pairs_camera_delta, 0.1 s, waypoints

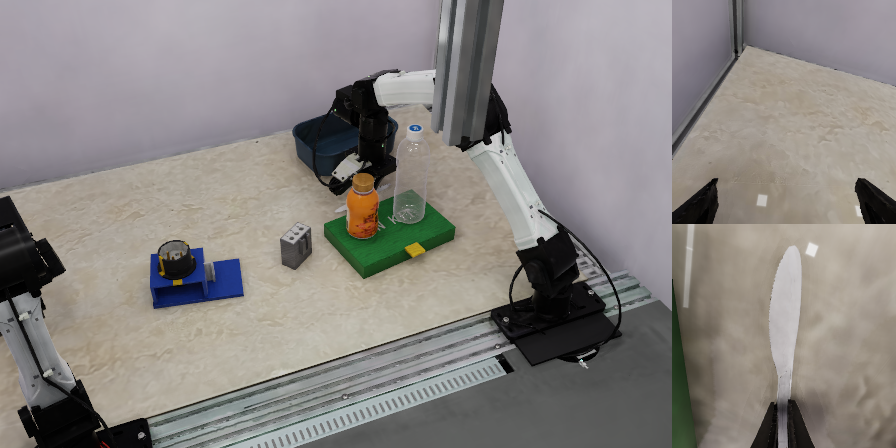R 73 -72 1480, -2 78 62, -66 -48 58, 9. L -557 70 1210, -32 -24 92, 86 -47 18, 94. Camera 909, -1 -77 -64

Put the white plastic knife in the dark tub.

R: position x=+0 y=-31 z=-26 rotation rx=+0.6 ry=-0.3 rz=-0.1 grip=-9 | L: position x=+0 y=+0 z=+0
